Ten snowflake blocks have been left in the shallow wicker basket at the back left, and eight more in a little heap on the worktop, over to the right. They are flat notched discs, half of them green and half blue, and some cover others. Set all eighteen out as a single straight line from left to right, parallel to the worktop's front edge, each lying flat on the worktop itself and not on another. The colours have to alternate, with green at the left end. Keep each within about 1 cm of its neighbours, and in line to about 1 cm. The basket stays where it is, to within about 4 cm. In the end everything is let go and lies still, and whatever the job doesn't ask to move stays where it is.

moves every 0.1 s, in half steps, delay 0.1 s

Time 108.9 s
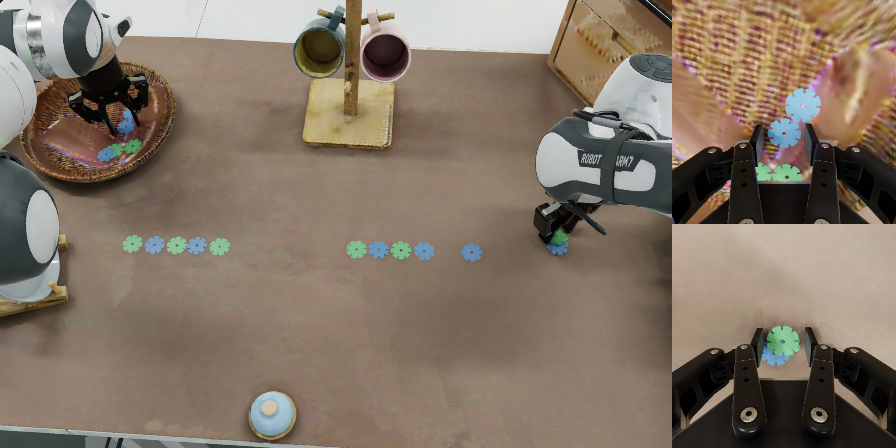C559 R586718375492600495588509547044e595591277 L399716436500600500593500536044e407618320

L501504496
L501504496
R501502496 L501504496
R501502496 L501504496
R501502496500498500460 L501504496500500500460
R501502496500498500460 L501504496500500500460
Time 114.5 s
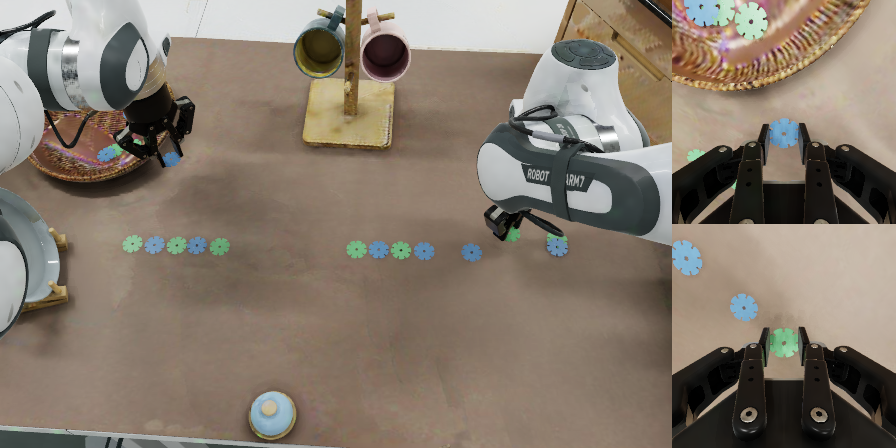C559 R563709372496600495575506566031e590589272 L429706407502600497578501562032e416596297

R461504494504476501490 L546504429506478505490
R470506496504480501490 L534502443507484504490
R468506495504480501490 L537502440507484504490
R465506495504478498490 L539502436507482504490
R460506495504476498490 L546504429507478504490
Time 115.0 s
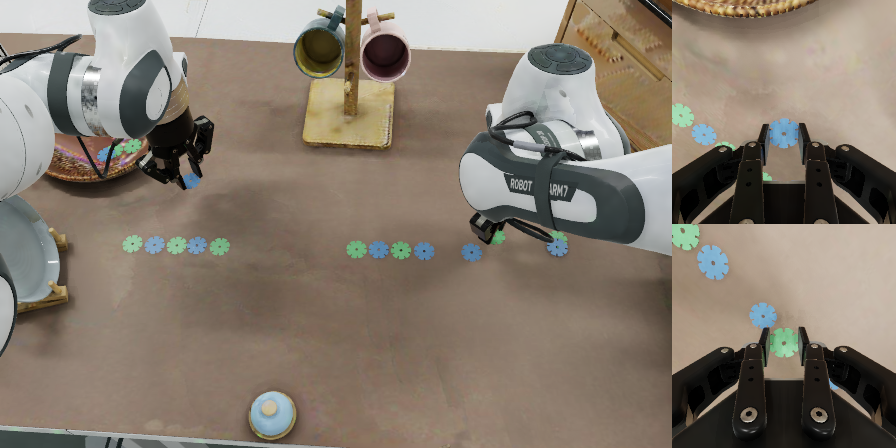C559 R557710370497600496567505574031e589589272 L438708396502600496569501572032e417593290

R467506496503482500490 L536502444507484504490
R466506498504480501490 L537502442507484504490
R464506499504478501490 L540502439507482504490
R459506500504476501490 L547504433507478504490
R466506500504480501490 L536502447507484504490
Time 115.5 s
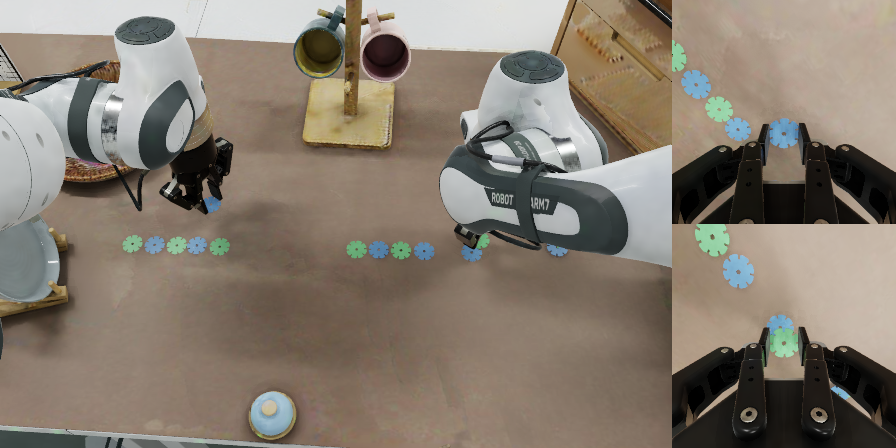C559 R549710369499600497558503582031e587589272 L449710384501600496558503581032e419590284

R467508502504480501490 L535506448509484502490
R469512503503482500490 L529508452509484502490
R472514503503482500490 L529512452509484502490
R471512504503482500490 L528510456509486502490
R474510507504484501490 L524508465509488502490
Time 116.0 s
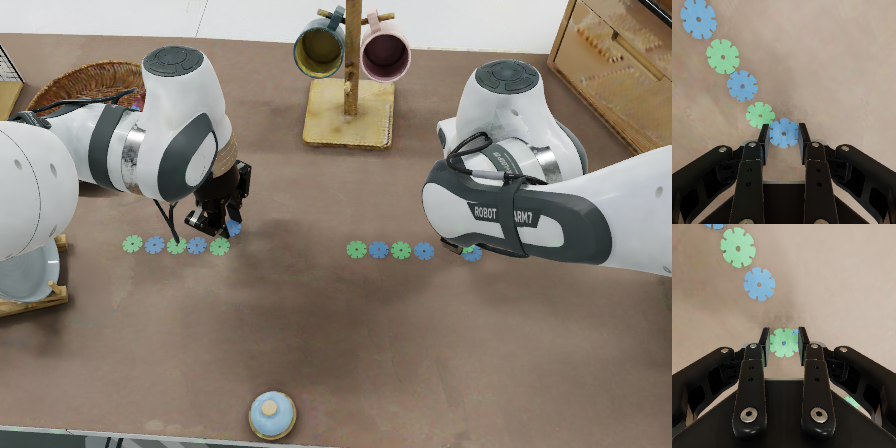C559 R545712367500600498551502586031e586589273 L456713375501600496550503586032e419589280

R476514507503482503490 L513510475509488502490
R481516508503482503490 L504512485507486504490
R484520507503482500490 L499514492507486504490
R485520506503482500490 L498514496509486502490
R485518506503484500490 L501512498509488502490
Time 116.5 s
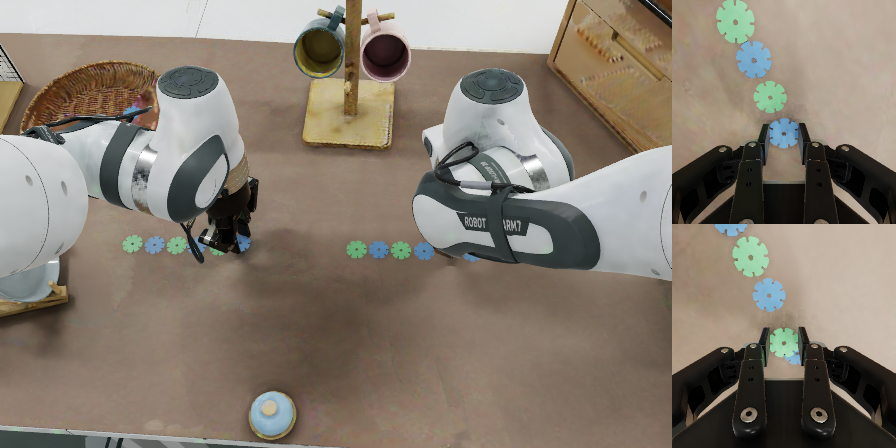C559 R542715367501600499543501590031e585590274 L458716372501600497541503591032e420588279

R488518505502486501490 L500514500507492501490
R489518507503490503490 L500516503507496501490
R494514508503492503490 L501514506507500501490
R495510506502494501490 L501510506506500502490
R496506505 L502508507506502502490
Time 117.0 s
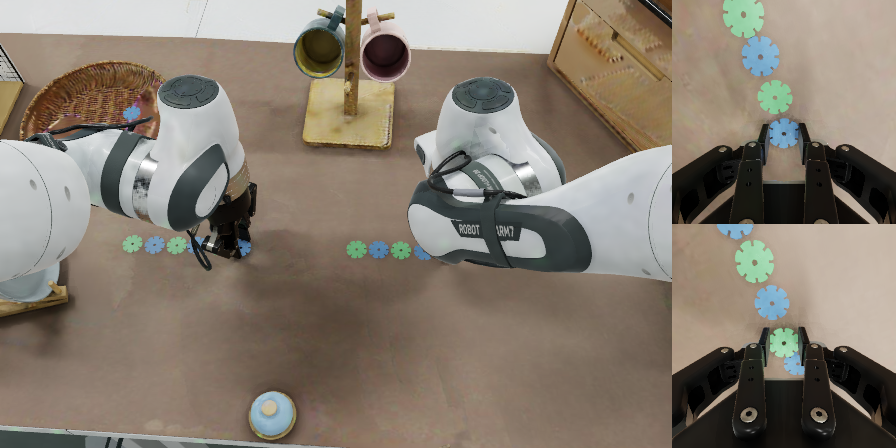C559 R541717367501600499541500591031e585591276 L458717371501600497538503592032e420588279

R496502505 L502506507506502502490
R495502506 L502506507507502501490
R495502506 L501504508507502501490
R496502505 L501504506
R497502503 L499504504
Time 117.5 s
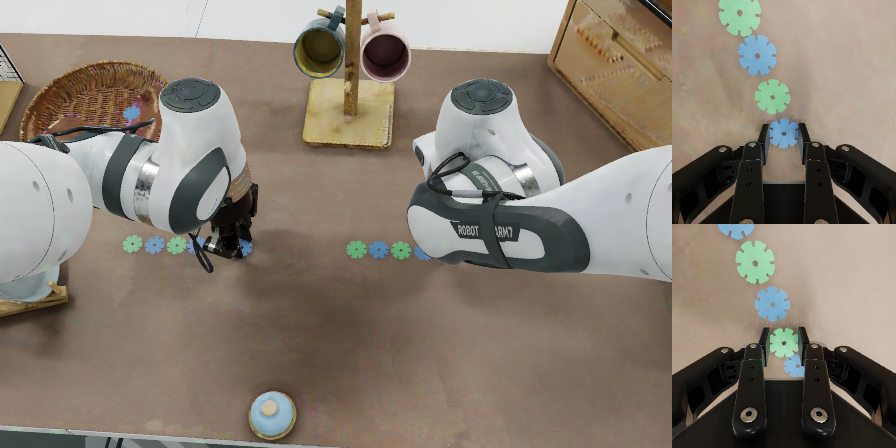C559 R541718368501600500539500592031e585591276 L459718371501600499539501592032e420588279

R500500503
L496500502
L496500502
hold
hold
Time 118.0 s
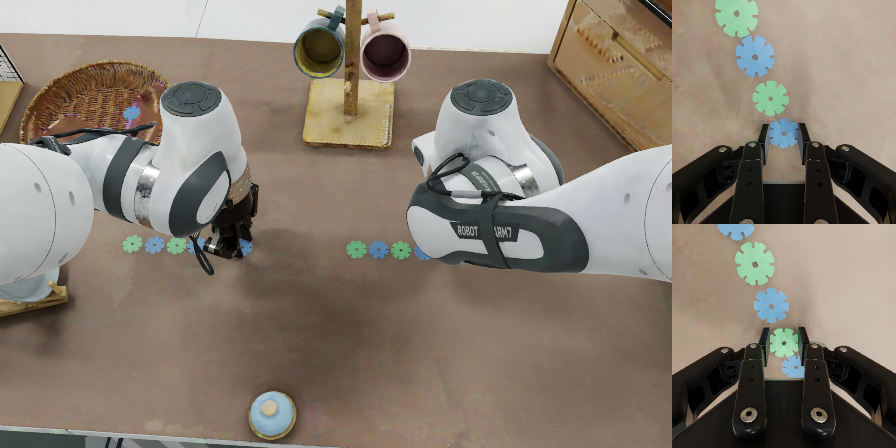C559 R541718368501600500538500592031e585591276 L459718372500600500539500592032e420588279

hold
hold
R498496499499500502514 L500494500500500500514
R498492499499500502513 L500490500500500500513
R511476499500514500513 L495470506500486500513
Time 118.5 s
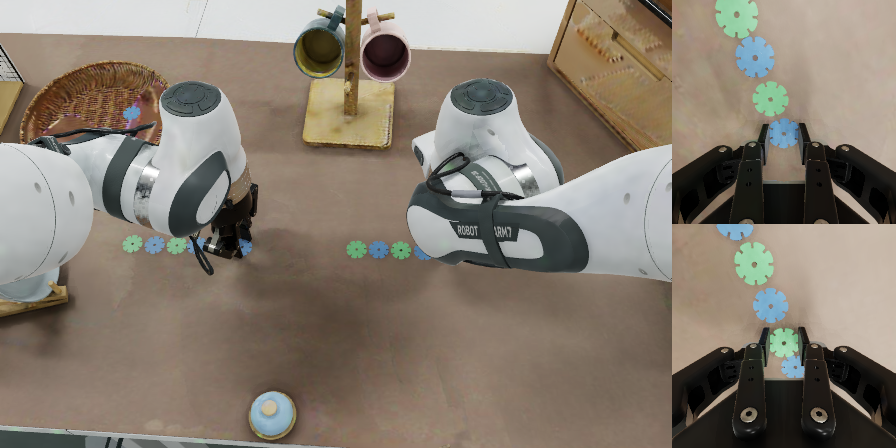C559 R541717369501600500538500592041e585591276 L458718372500600500538500593040e420588279

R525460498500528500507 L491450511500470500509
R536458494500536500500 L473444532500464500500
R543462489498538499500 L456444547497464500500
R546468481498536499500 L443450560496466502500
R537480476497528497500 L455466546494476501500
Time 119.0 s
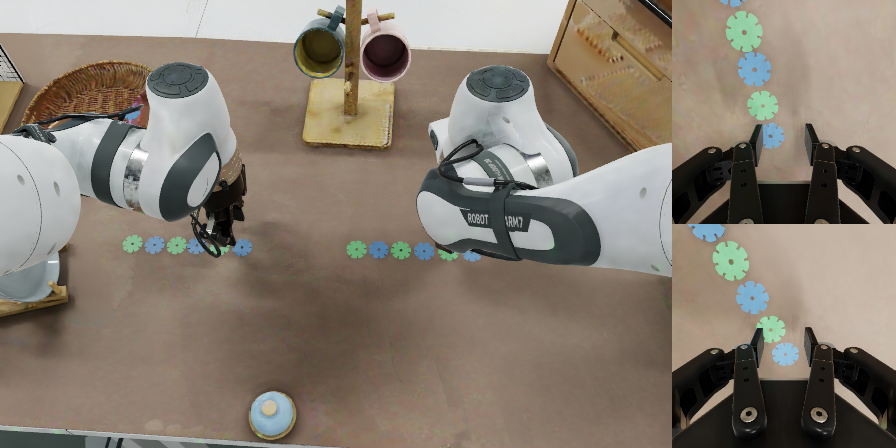C559 R545713371500600502552498585044e586590274 L454711379501600502520497598044e419588279

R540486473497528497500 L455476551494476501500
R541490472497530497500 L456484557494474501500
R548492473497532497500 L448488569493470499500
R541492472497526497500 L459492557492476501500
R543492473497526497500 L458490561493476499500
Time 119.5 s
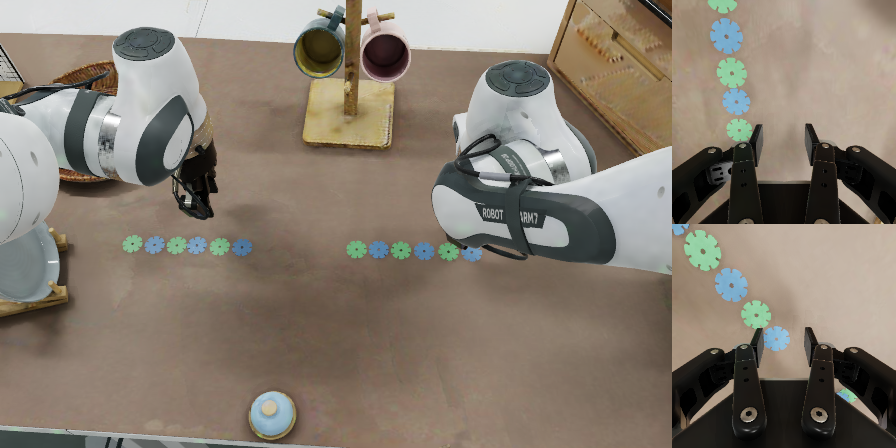C559 R551712371501600502564498576044e587589273 L444708389500600503504497600044e418589283

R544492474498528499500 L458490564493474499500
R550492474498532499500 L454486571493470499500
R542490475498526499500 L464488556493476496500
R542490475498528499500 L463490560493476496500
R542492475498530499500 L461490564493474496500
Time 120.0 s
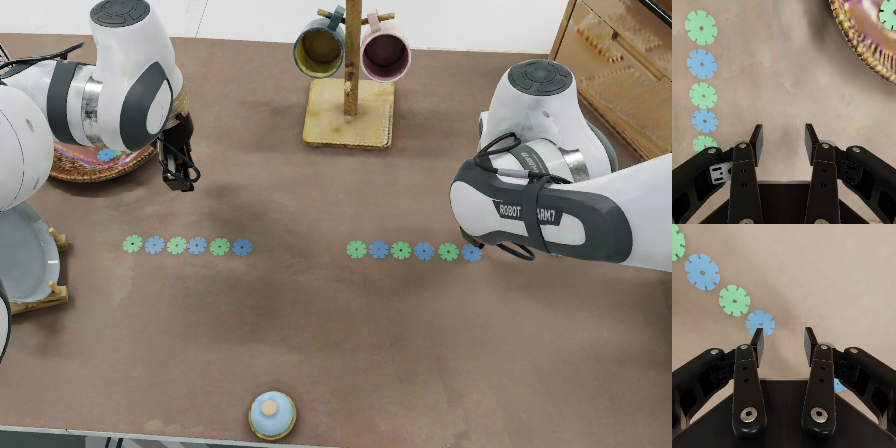C559 R558712371502600501574497567044e588589271 L435706400499600503489496599044e418592290

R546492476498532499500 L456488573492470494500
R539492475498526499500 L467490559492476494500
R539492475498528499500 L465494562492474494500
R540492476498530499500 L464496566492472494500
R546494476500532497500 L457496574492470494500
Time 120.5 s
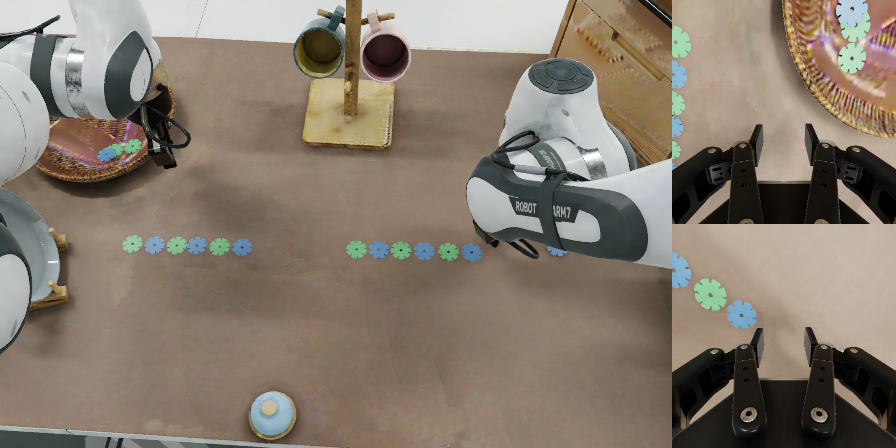C559 R564712371503600501584497555044e589588270 L425704411499600503473497596044e417597297

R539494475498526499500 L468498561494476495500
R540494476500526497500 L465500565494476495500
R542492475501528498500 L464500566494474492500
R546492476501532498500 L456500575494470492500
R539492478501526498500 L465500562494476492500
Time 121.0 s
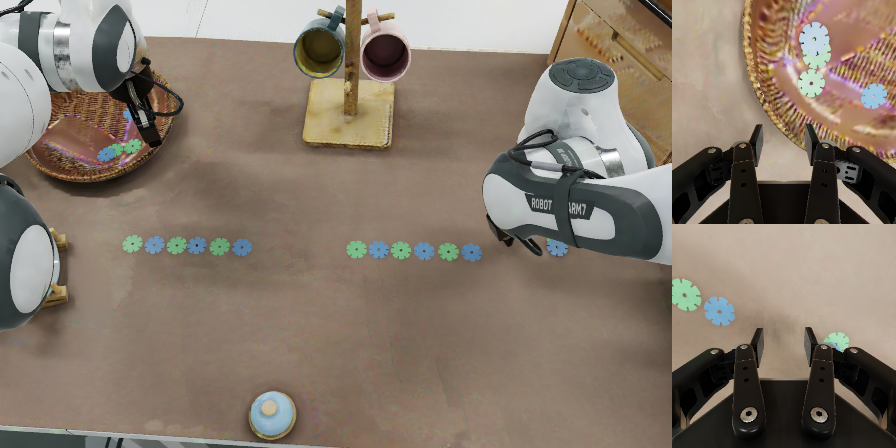C559 R572712371504600500592497540044e591588269 L415704424498600503456497590044e416604307

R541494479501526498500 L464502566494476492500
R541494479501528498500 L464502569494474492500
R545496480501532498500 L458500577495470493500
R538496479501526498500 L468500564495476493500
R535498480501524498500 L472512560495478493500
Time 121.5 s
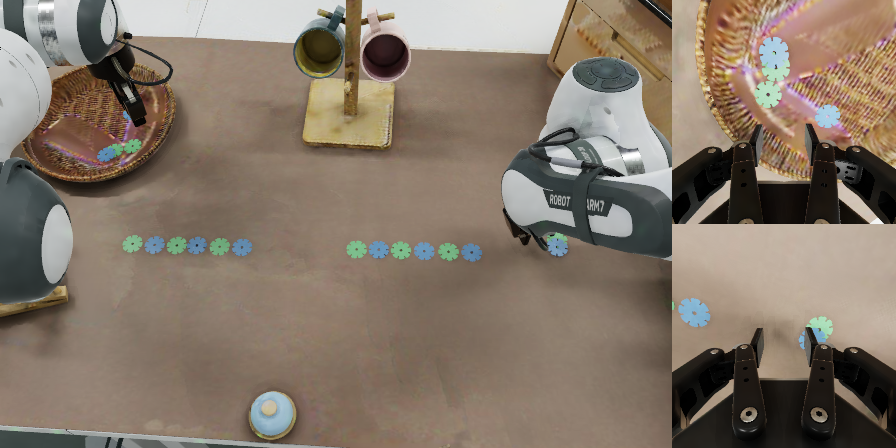C559 R578712371504600500596496527044e592587269 L407704434498600503443497582044e415611315

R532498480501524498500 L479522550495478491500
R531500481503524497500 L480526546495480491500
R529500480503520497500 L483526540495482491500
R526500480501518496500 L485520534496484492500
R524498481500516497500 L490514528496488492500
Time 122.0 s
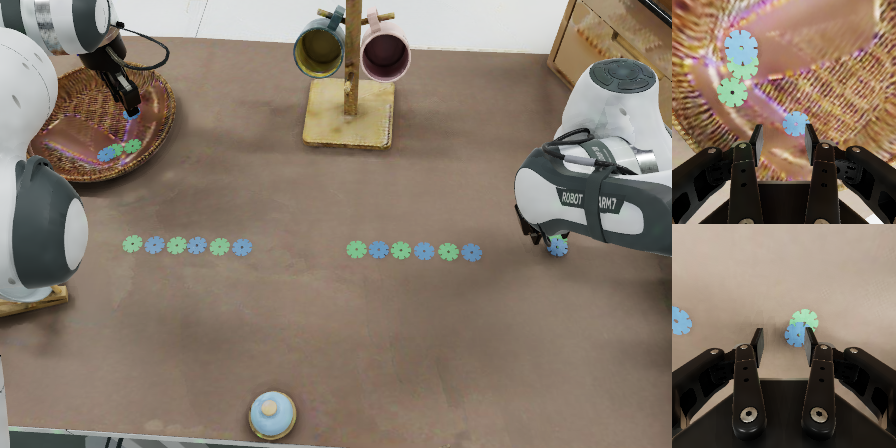C559 R582713370504600500599496516044e593587269 L401709442498600503434497575044e413620322

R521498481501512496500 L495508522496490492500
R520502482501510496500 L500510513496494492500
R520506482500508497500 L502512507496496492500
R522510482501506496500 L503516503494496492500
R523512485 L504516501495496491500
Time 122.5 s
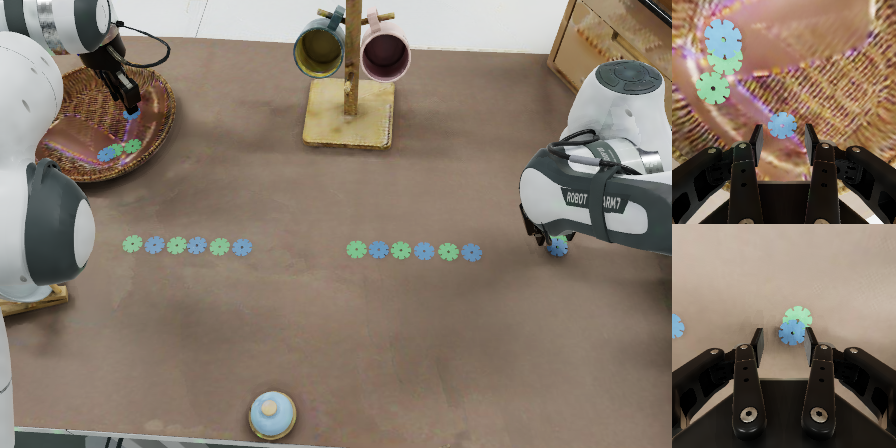C559 R584713370504600499599496513044e593587269 L400711445498600503432497573044e412624324

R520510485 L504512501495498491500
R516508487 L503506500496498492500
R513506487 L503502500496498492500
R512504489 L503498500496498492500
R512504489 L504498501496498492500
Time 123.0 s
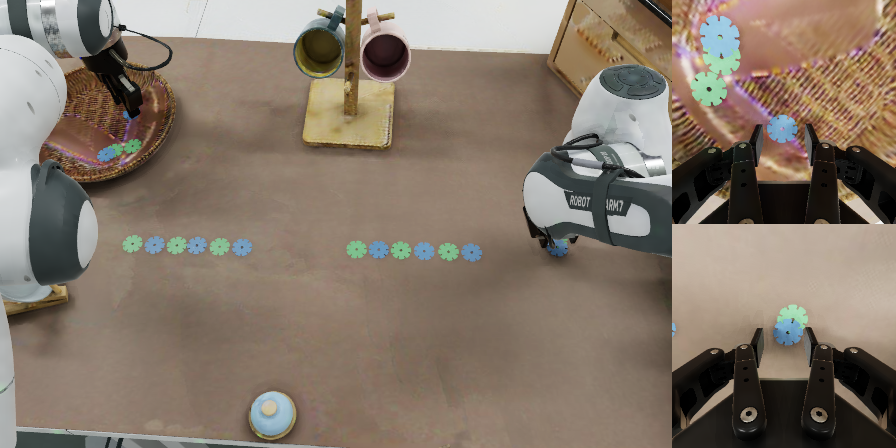C559 R585714369504600500599496512044e593587269 L400713445498600502431497573044e412626325

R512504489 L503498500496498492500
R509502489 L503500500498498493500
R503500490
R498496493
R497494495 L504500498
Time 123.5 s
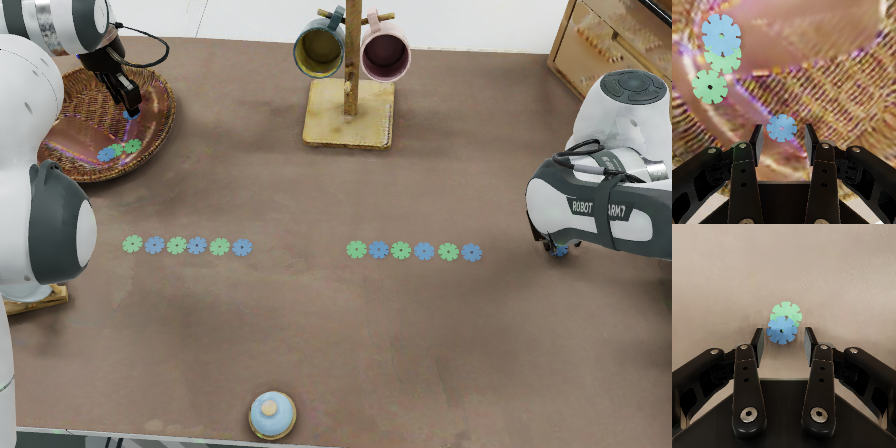C559 R587715368506600500599494511044e593587268 L400713445501600501430500571044e411626326

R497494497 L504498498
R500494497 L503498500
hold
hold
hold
